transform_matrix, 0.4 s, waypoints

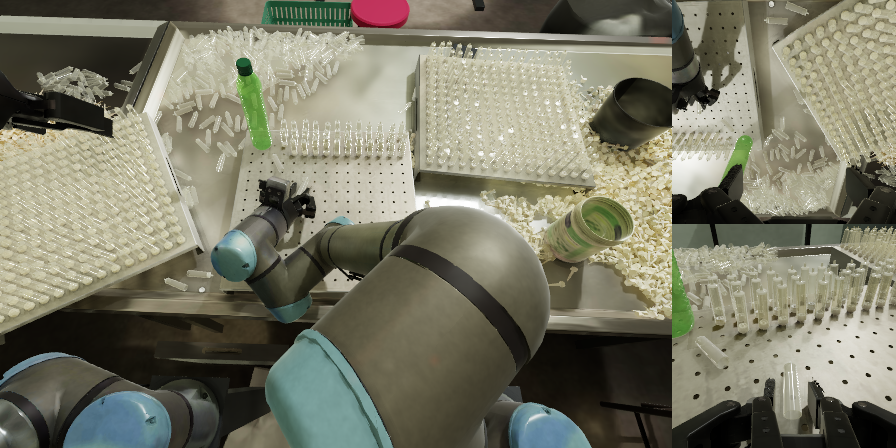R 497 97 71, 79 -25 -57, -30 -95 0, 31. L 380 357 411, 48 -2 -88, 1 100 -2, 87. Camera 86 2 747, 43 1 -90, 3 -100 1
right matrix: 0.540 -0.299 0.787 0.497 -0.170 -0.954 -0.246 0.097 0.824 -0.001 -0.566 0.071; gripper: 0.031
left matrix: -0.879 0.014 0.477 0.380 0.004 1.000 -0.021 0.357 -0.477 -0.016 -0.879 0.411; gripper: 0.087

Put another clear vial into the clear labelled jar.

right matrix: 0.545 -0.298 0.784 0.498 -0.169 -0.955 -0.245 0.098 0.821 0.001 -0.571 0.070; gripper: 0.000
left gripper: 0.088
